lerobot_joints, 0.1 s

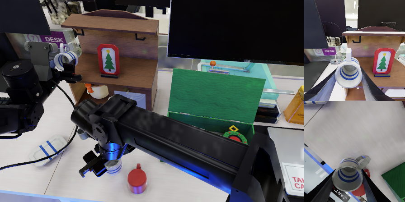R joints 62 131 119 -64 3 11, 243 137 81, 15 19 -97, 78 -63 -1, 54. L joints 5 92 46 42 8 0, 479 326 223, 100 -4 -7, -4 -100 1, 54. Camera -17 -6 607, 68 8 -72, 12 -99 0
{"right_j1.pos": 62.2, "right_j2.pos": 131.3, "right_j3.pos": 118.8, "right_j4.pos": -63.7, "right_j5.pos": 3.0, "right_j6.pos": 10.8, "right_grip.pos": 61, "left_j1.pos": 5.5, "left_j2.pos": 92.0, "left_j3.pos": 46.1, "left_j4.pos": 41.7, "left_j5.pos": 8.3, "left_j6.pos": 0.1, "left_grip.pos": 61}

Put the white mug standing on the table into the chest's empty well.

{"right_j1.pos": 59.2, "right_j2.pos": 126.6, "right_j3.pos": 116.3, "right_j4.pos": -64.6, "right_j5.pos": 2.8, "right_j6.pos": 8.5, "right_grip.pos": 49, "left_j1.pos": 5.5, "left_j2.pos": 92.0, "left_j3.pos": 46.1, "left_j4.pos": 41.7, "left_j5.pos": 8.3, "left_j6.pos": 0.1, "left_grip.pos": 51}
